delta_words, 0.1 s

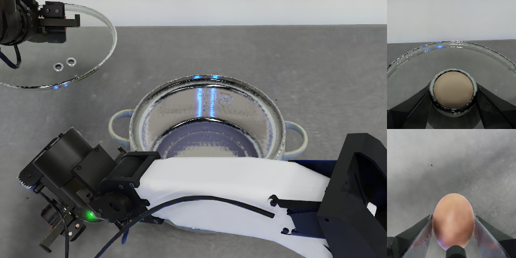R -180 558 380, -44 75 49, 58 -18 79, 42. L -252 401 620, 2 53 85, 100 1 -3, 46. Camera 617, 0 73 69, 100 0 0

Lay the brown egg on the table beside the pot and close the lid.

R left 7 up 1 away 6 tipaway 1 tipleft 2 close 6 L right 0 tipaway 0 close 46
